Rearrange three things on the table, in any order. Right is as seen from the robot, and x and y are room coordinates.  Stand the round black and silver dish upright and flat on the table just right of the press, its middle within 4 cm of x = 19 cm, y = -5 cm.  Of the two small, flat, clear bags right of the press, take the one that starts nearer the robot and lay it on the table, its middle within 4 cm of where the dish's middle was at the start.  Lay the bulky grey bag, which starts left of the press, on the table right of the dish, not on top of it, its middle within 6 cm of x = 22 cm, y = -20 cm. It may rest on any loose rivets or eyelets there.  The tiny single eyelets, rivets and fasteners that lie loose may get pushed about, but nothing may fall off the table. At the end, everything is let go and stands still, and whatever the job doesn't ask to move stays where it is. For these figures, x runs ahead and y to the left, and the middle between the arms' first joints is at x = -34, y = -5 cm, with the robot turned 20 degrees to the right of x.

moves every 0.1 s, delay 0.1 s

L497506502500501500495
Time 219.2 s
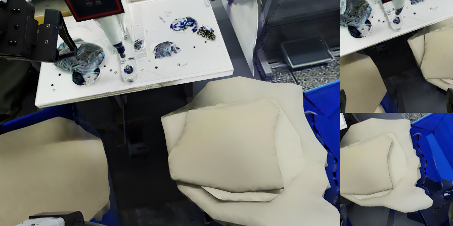C561 R577565292509588547599498484098 L442564317510589545599498483098

L494512505501501500495
L489524510502503500485
L486529514504504499488
L488524516506505499494
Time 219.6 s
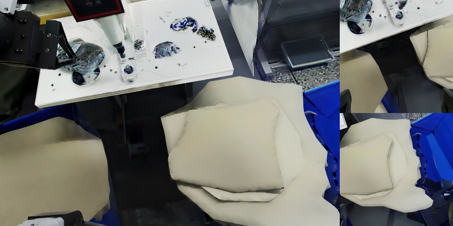C561 R577565292509588547599498484098 L439571317509590542599498484085

L489523520508507499486
L490523523510508499486
L488527524510508499492
L493516519509507499500
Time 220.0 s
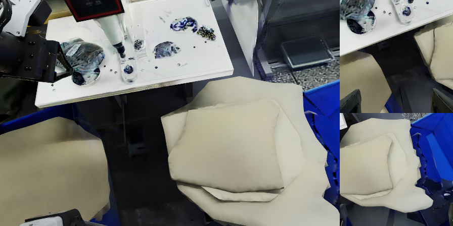C561 R577565292509588547599498484098 L434583321510590542598498481068

L494515523509507499487
L495519527509507498487
L492530528507507498493
L493536530505507498492
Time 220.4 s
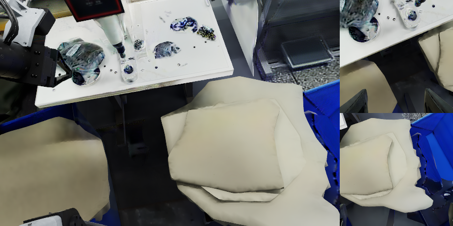C561 R577565292509588547599498484098 L431591326512588546597499477056

L495533533506507499492
L496528534508506499500
L497527535508505499493
L498528536508505498493
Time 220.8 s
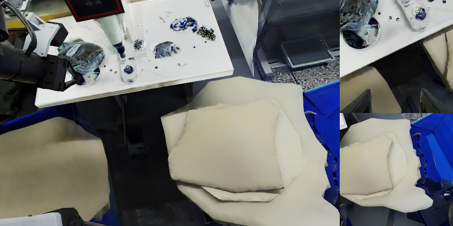C561 R577565292509588547599498484098 L428603333514588546596498473047

L499528536507505498500
L500529536506504498493
L501529536506504499493
L502528535506504499500
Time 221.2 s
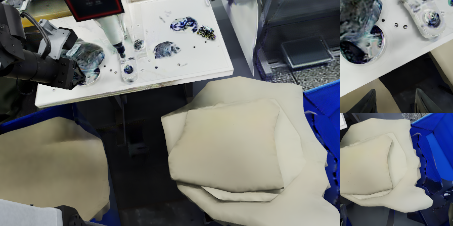C561 R577565292509588547599498484098 L427614342516587547596498471037

L503519526506504499500
L505516524506504498494
L505513523506504498494
L506516522504504498500
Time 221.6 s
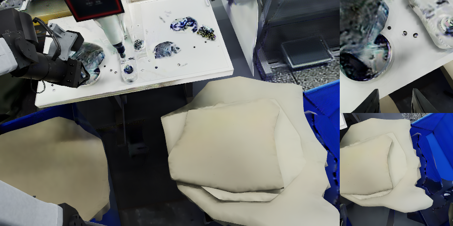C561 R577565292509588547599498484098 L425622349516586549596500471031

L506515520503504498500
L506509519504504498500
L505503519505504498500
L505500519505504499500
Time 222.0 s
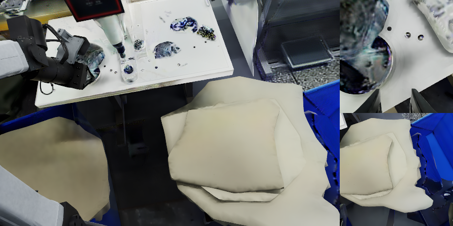C561 R577565292509588547599498484098 L426629352517586548595499470030

L505499518505504499500
L505500517505503499500
L505501516504503498500
L505501515504503498500
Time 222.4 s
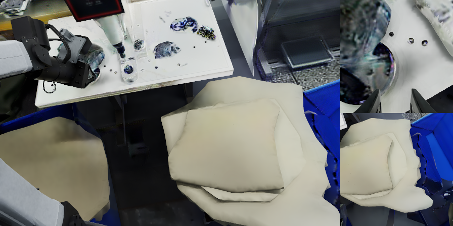C561 R577565292509588547599498484098 L426631355517585550595500469030

L505499513503503498500
L505496511504503498500
L505495511504503498500
L505495510503503498500
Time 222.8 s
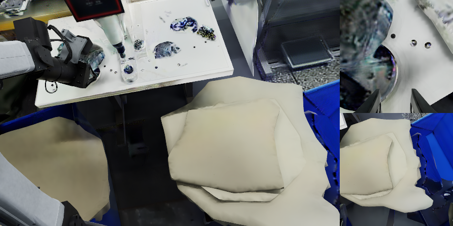C561 R577565292509588547599498484098 L425632356517585550595500469030

L505495509503503498500
L505496507502503498500
L504498504
L503500502
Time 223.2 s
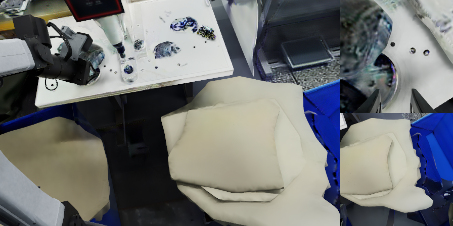C561 R577565292509588547599498484098 L426631358519584552594499467030

hold
hold
hold
hold
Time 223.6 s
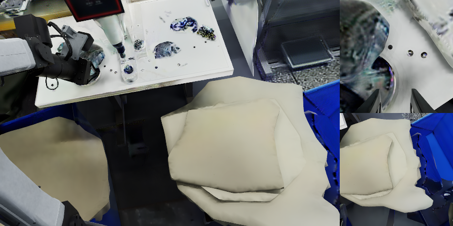C561 R577565292509588547599498484098 L427631359520583552594499466030

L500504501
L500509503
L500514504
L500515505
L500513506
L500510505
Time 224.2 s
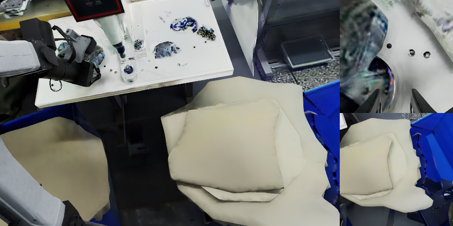C561 R577565292509588547599498484098 L427635359521584550594498465030

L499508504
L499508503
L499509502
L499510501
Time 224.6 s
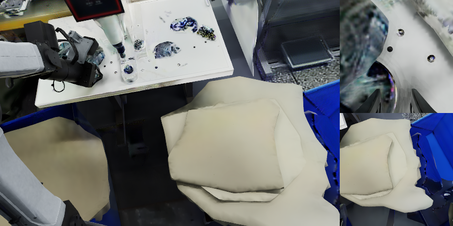C561 R577565292509588547599498484098 L427637361521583551594498465030

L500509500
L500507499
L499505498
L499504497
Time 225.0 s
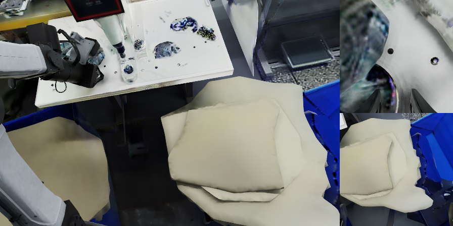C561 R577565292509588547599498484098 L428639362521583552593499465030

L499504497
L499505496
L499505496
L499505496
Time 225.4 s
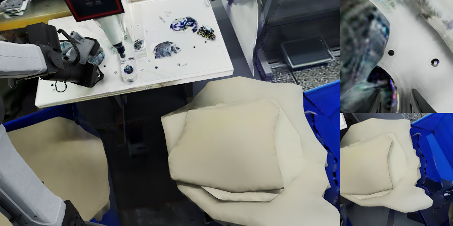C561 R577565292509588547599498484098 L428639362521583552593499464030

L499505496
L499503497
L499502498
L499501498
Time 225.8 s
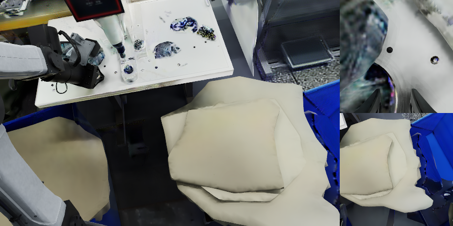C561 R577565292509588547599498484098 L428640361521583552594499465030

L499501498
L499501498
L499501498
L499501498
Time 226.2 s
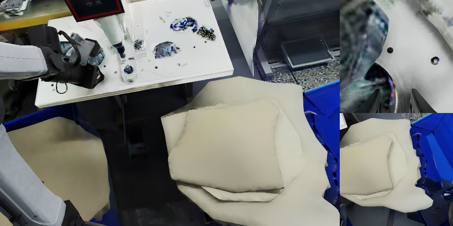C561 R577565292509588547599498484098 L428640361521583552594499465030

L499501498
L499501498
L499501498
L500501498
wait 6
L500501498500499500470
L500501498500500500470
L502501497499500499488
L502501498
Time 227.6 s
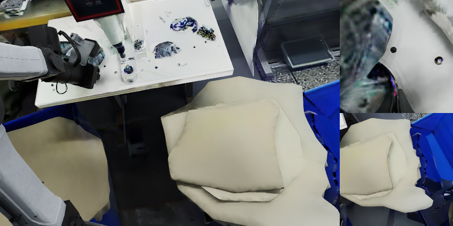C561 R577565292509588547599498484098 L427640362519583553594500466004

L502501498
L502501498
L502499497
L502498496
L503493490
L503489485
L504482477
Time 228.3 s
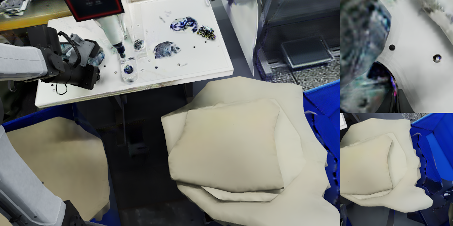C561 R577565292509588547599498484098 L427640360519583552594499466004

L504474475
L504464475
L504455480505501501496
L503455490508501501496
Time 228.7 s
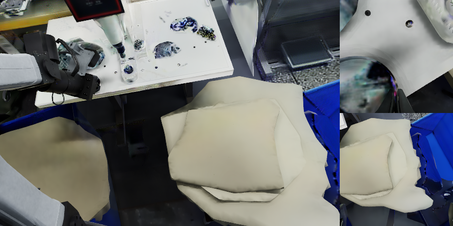C561 R577565292509588547599498484098 L430636348520586546594496466004

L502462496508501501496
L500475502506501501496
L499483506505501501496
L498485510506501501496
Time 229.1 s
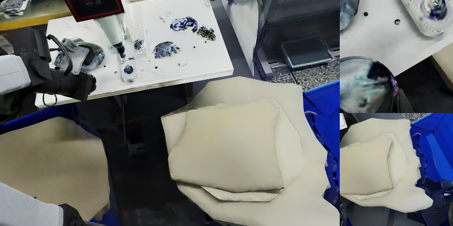C561 R577565292509588547599498484098 L431629343520586547594497466004

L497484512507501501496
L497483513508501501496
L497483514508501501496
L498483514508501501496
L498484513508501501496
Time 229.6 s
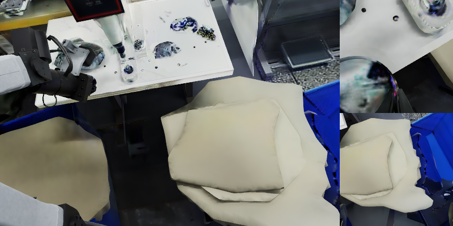C561 R577565292509588547599498484098 L431629343520586547594496467004

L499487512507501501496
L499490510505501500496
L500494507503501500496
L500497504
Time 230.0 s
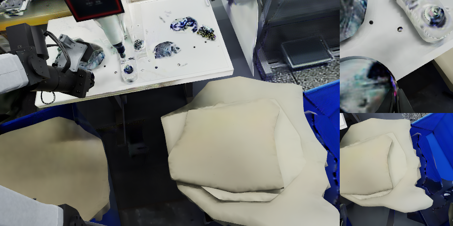C561 R577565292509588547599498484098 L431626345519584551594499466004

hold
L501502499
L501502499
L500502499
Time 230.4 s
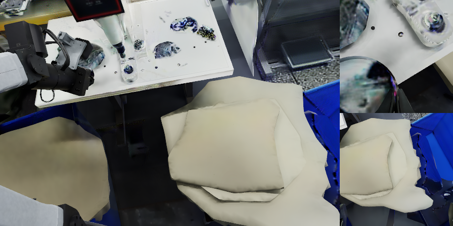C561 R577565292509588547599498484098 L431625346519583552594500466004

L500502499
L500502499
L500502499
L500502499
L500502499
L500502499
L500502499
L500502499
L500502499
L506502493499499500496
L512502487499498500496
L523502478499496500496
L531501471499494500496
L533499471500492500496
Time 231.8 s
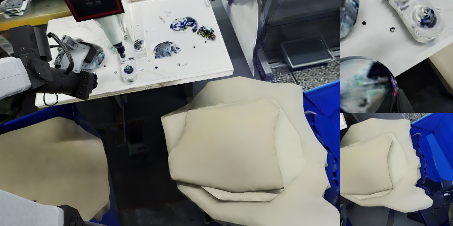C561 R577565292509588547599498484098 L435626342520584551594498466004

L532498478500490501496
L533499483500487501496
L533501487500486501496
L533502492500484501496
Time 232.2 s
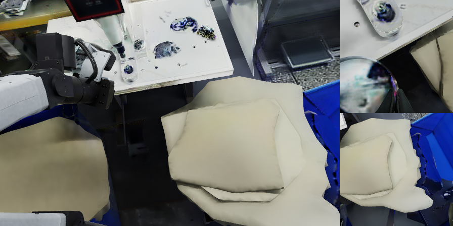C561 R577565292509588547599498484098 L449625335519584551595498468004

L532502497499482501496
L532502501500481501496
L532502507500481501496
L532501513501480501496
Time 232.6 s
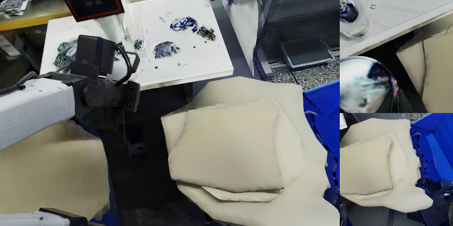C561 R577565292509588547599498484098 L464625332515585550597497476004

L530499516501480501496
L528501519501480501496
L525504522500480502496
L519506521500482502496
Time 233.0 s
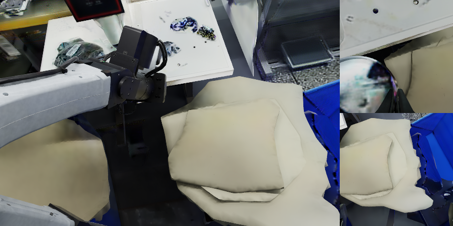C561 R577565292509588547599498484098 L477625338510585551599496487004

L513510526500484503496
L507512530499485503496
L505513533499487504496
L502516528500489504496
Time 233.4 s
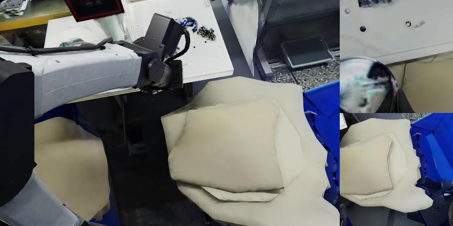C561 R577565292509588547599498484098 L485628347505586552600495499004

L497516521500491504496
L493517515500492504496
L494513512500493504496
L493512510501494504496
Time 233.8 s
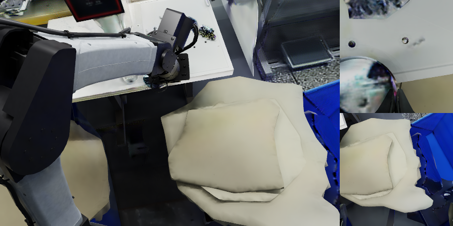C561 R577565292509588547599498484098 L487632354503586550600495503004

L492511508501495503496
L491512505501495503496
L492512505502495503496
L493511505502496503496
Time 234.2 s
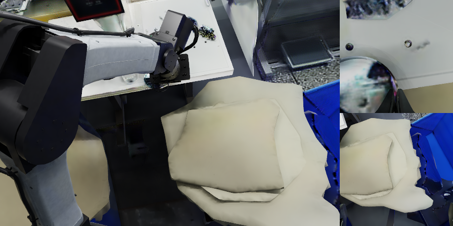C561 R577565292509588547599498484098 L487635355502587550600495505004

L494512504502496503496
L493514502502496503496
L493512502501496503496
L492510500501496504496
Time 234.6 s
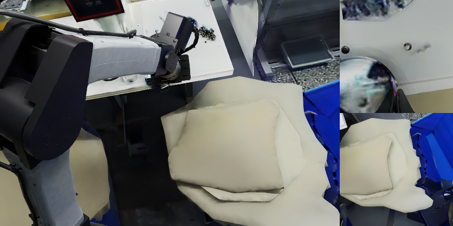C561 R577565292509588547599498484098 L488637357502586551600495505004

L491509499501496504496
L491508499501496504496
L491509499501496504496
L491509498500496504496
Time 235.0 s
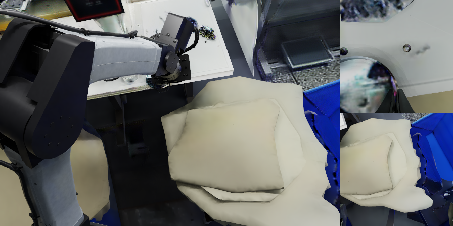C561 R577565292509588547599498484098 L488637357502586551600495505004

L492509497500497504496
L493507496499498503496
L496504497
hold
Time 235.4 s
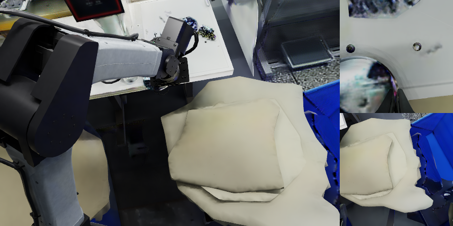C561 R577565292509588547599498484098 L485639357498586551600498508004

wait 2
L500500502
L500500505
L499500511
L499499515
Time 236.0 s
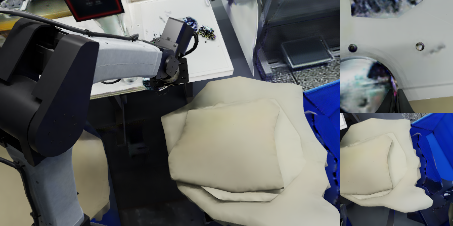C561 R577565292509588547599498484098 L485639357497586551600499509004

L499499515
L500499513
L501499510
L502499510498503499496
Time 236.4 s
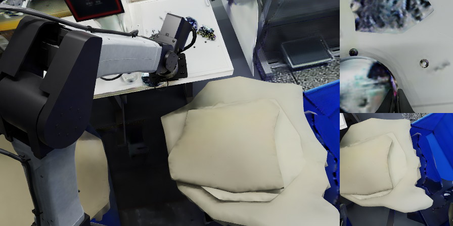C561 R577565292509588547599498484098 L484639361496585553599498511004

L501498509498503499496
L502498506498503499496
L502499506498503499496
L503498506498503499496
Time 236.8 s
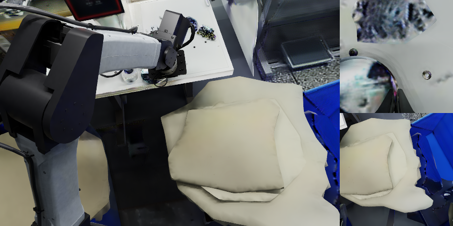C561 R577565292509588547599498484098 L483639364495585553599499511004

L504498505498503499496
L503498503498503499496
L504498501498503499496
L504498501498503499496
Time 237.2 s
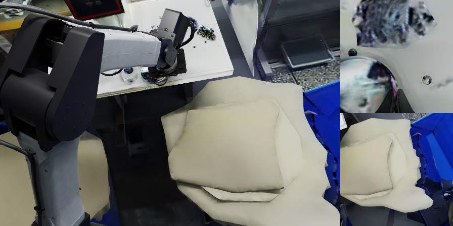C561 R577565292509588547599498484098 L483639365495585553599499511004

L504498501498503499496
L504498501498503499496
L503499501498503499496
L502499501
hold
